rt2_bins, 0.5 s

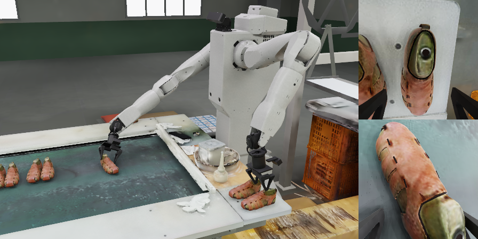R 802 18 -9, 35 63 -69, 90 -4 42, 80. L 227 689 96, -13 10 -99, -3 99 11, 76. Camera 981 1777 865, -31 -89 -34, -94 33 0

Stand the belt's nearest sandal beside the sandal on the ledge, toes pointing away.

0 131 129 126 128 127 128 146 128 128 135 128 128 128 38
